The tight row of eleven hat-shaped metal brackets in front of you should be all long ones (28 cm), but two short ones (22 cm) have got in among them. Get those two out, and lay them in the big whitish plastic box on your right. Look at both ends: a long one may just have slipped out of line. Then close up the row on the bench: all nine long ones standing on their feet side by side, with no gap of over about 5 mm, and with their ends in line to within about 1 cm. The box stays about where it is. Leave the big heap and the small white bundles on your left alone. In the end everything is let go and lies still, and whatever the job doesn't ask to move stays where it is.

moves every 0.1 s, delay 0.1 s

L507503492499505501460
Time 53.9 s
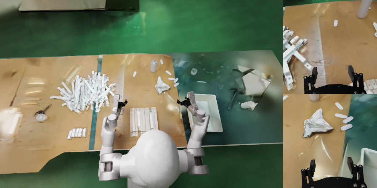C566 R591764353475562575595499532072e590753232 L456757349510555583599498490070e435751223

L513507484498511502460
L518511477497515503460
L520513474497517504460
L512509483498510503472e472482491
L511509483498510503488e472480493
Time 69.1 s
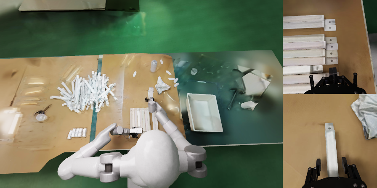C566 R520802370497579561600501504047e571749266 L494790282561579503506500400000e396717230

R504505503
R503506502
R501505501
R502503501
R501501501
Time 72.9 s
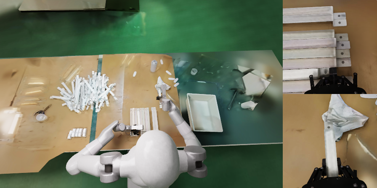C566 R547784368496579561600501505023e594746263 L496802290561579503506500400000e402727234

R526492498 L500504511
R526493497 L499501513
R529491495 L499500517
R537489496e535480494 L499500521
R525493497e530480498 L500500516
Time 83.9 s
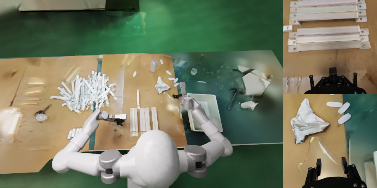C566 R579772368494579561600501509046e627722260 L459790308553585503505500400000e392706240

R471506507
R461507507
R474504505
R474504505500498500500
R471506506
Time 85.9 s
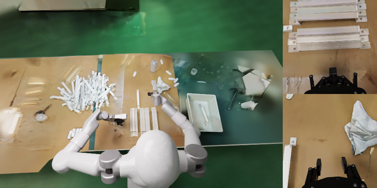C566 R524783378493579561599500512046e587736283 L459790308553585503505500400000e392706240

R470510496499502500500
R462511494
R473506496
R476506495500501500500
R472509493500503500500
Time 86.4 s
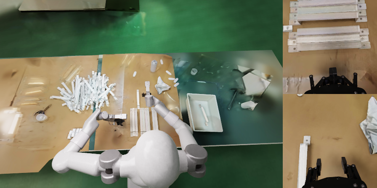C566 R511787377494579561600500509046e574738284 L459790308553585503505500400000e392706240

R466510490
R475507493500501500500
R481506495
R483506495500501500500e488494505
R484505495e490493506
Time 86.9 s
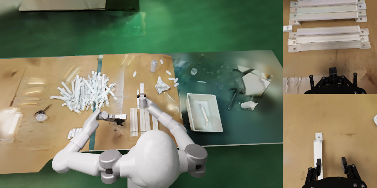C566 R498791374496579561600501506046e564737284 L459790308553585503505500400000e392706240

R489502498501501499500
R490502498
R492503497
R494502498
R494502498500501500500e497493506
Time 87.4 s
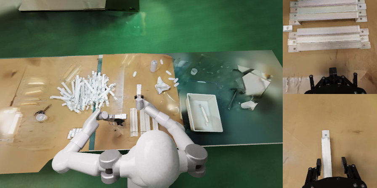C566 R493793373497579561600500505046e560735285 L459790308553585503505500400000e392706240

R494502498e497492507
R496500501
R496501499
R497501499
hold
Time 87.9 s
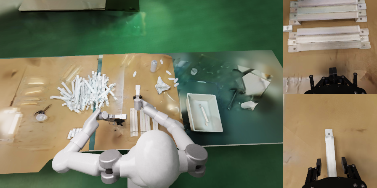C566 R490794372497579562600500504046e559734286 L459790308553585503505500400000e392706240

hold
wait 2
R500509499
R500516500
R500515499
R500512499
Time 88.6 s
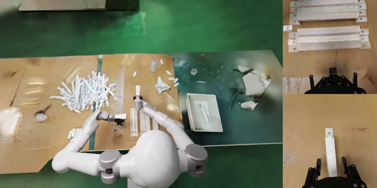C566 R490797373497579562600501504046e558734286 L459790308553585503505500400000e392706240

R500511499
R501511499e499495504
R500509499e499494505
R502505503
R502506501
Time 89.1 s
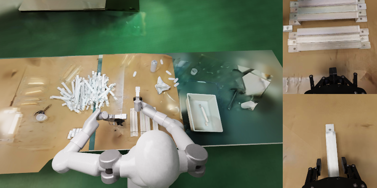C566 R490802372497579562600500504046e557733287 L459790308553585503505500400000e392706240

R500506500
R500506500
R500505499
R500503499
Re501496504
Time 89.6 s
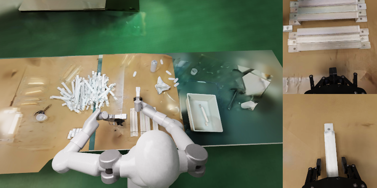C566 R490805372497579562600500504046e556733287 L459790308553585503505500400000e392706240

Re501496504
R503499502
R503500501
hold
hold
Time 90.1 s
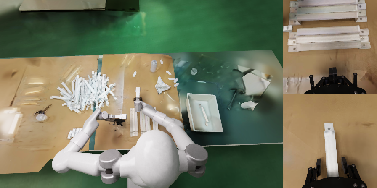C566 R490805372497579562600500504046e556732288 L459790308553585503505500400000e392706240

hold
hold
hold
R500500500500500500465
R500500500500500500465
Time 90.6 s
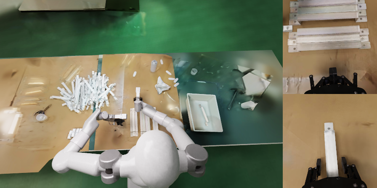C566 R490805372497579562600500504036e557732288 L459790308553585503505500400000e392706240

R500500500500500500476
R500500500500500500489
R500500500500500500489
R500500500500500500489
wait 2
R500487500
R501475501
R508466505
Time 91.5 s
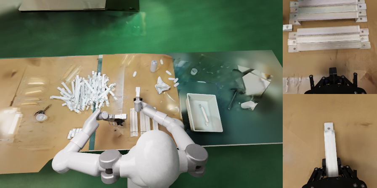C566 R491802372497579561600500504023e558732288 L459790308553585503505500400000e392706240

R517464507
R513478506
R504492503
hold
hold
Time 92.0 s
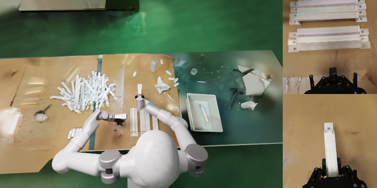C566 R495791374497579562600500504023e565731290 L459790308553585503505500400000e392706240

hold
R514496502499499500490 L501503500500501505500
R529492503499498500490 L503506501499501509500
R530494505 L506503502500501507500
R529495504501499499490 L506503502500500507500
R531493503 L505506502500500510500
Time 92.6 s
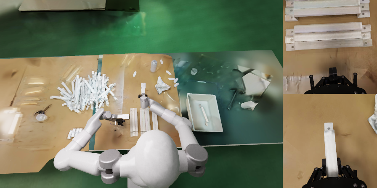C566 R504789374496579561600500507023e574731290 L459792309543590502505500400000e393708243

R538492505500498500490 L507506502500501510500
R526494503 L506503501500501506500
R527494502 L506503502500501507500
R530493500 L505506502499500510500
R538492502500499500490 L508505502499500510500
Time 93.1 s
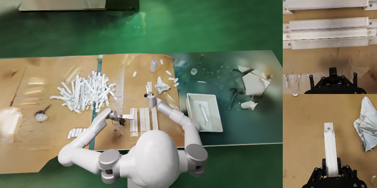C566 R520784375494579561600500509023e589729288 L461796309525597501505500400000e396712249

R526495501 L505503502500501506500
R527495500 L506505502500501506500
R530494497 L504509502500500509500
R539493498 L508510502500501509500e511502524
R527495498 L505506501499501507500e507497519
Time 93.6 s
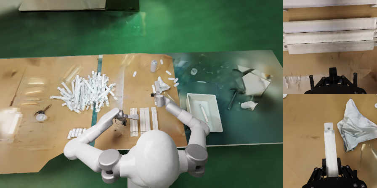C566 R534781375493579561599500511023e601727285 L463799310512599501505500400000e400715256

R526495497 L506507502500501506500
R530494495 L507512503500500506500
R538494495 L510515501499500506500
R527496497 L507509501500500504500
R526496496 L510503501
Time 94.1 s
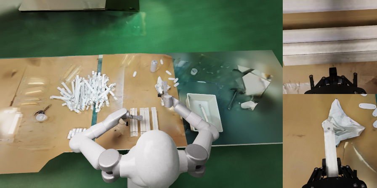C566 R550778373494579561599500510023e614722278 L467805310500600499505499400000e406717265

R530494494 L512501502e507497512
R538493495 L514501502e508497514
R527495497500501499490 L508499503
R527495496e514495486 L509499502
R530494494e517492482 L512500502
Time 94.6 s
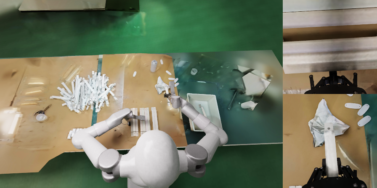C566 R562775371494579561599500510023e622718273 L472806310500600500505500400000e409717269

R538495494500502500490 L514500502
R527496496 L510500502
R527496495 L510499502
R530495492 L512499502
R539494491 L514500501
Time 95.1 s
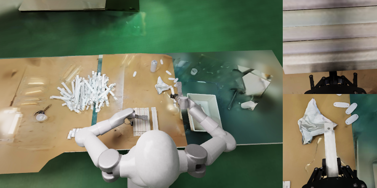C566 R577772368494579561600500509023e630713265 L478806310500600500505500400000e413719272

R527496494 L510500501
R526497492 L509500501e506497509
R528497487 L511500502e508497511
R537497485 L513499503
R527498490 L509499502
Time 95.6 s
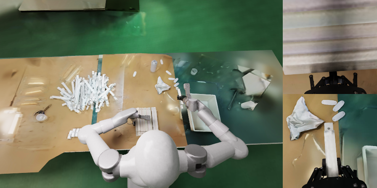C566 R593770362494579561600501509023e638702254 L484806311500600500505500400000e416719275

R526499488 L499497501500500499500
R527499483500498500490 L491495500500500498500
R535499480 L487494501501500497500
R526500485 L491495500
R524501484 L493493499500500494500
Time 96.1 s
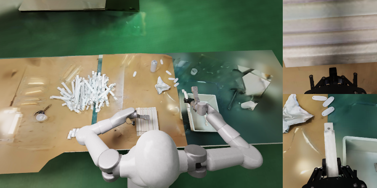C566 R605769355493579561599501510023e642690246 L481804311503600500505500400000e413718273

R526501481500499499490 L494488499500500490500
R534501478 L490487500501499490500
R524501484499499499490 L494491500501499493500
R524501483 L494490500500499492500
R529501481 L494487499500500489500
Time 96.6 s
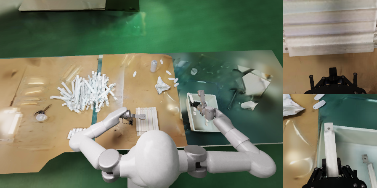C566 R616769347492579561599501512023e643678239 L478799311518598501505500400000e405715264

R535501478500499498490 L489486500501500489500
R525501484 L493491500501500492500
R525503484 L493491500501499493500
R528504481499499500490 L494488499500500490500
R535505478 L490486500500499489500
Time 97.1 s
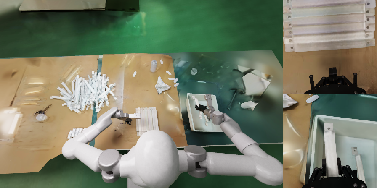C566 R628770338491579561599501514023e641668234 L476792310536593501504500400000e398712255

R525504485 L492492501500499494500
R517515489 L495499501
R513527490500499500490
R513534488
R507536493
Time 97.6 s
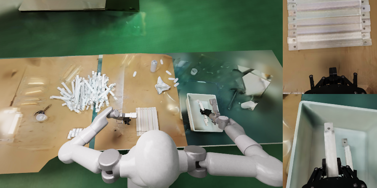C566 R639777331491579561599500515023e641667234 L474789310543590502505500400000e396709251

R502538497
R499537499
R499527499
R499522499
R500520499
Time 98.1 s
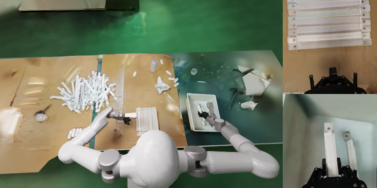C566 R640792330491579561599500515023e643678239 L474789310543590502505500400000e396709251

R500519498
R500515499
R500512499
R500510500
R500509499
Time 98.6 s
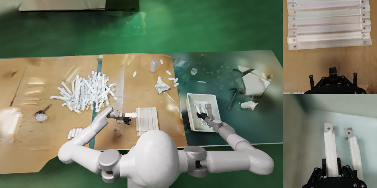C566 R640799330491579561599500515023e643683241 L474789310543590502505500400000e396709251

R500508499
R501508499
R501507500
R500507499
R499504499
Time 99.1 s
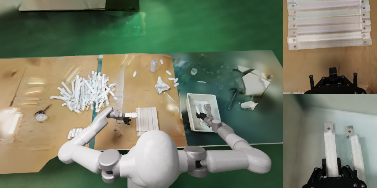C566 R640803330491579561599500515023e643686241 L474789310543590502505500400000e396709251

R500502499
hold
hold
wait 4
R499501500500499500524 L493492500501500496540
R499501500500499500524 L485484499501500493540
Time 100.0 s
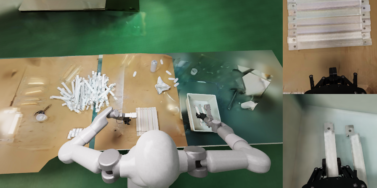C566 R640803330491579561599500515025e643686242 L473789310545589502504500400004e395708250

R500500500500500500518 L479483499500499493540
R500500500500500500505 L480483499500499493540
R500487500 L480483500501498493530
R500474500 L480482500501498493517
R502464501 L487490499500499496505
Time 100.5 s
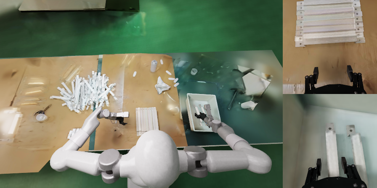C566 R639801330490579560599500516045e643684241 L465779310557582503505500400067e391701243

R502462502 L495498500
R501468502
R501467502
R500467501
R502469502
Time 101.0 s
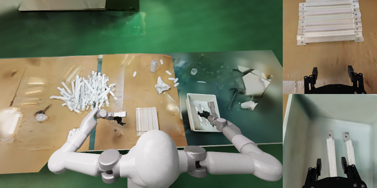C566 R640783329490579560599500515045e642671236 L463778310559581504505500400070e390699241

R501480502
R500484502
R499485501
R500485501
R500487501
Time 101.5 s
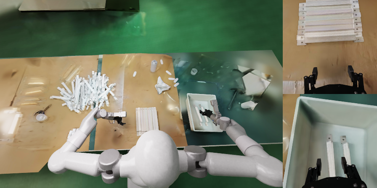C566 R640775330491579560599500515045e641665233 L463778310559581504506500400070e390699241

R500489501
R500491501
R499492501
R499492502
R499492502
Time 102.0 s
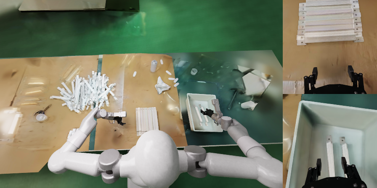C566 R640771330491579560599500515045e640663232 L463778310559581504506500400070e390699241

R499493501
R499496501
R500498501
R499498501
R499498501
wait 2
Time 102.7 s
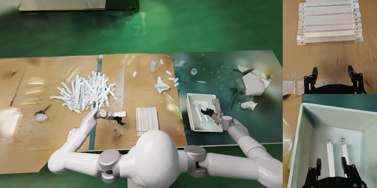C566 R640769330491579560599500516045e639662231 L463778310559581503506500400070e390699241

hold
hold
hold
hold
hold
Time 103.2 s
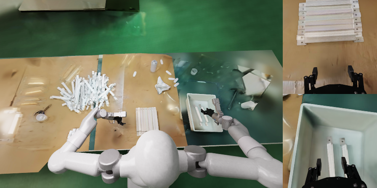C566 R640769330491579560599500516045e639662231 L463778310559581503506500400070e390699241

hold
hold
hold
hold
hold
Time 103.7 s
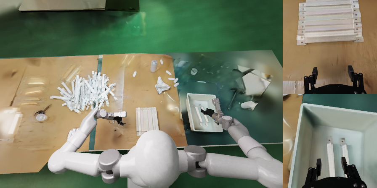C566 R640769330491579561599500516045e639662231 L463778310559581503506500400070e390699241

hold
hold
hold
hold
hold
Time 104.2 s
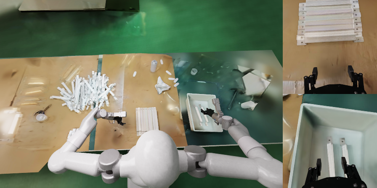C566 R640769330491579561599500516045e639662231 L463778310559581503506500400070e390699241

done
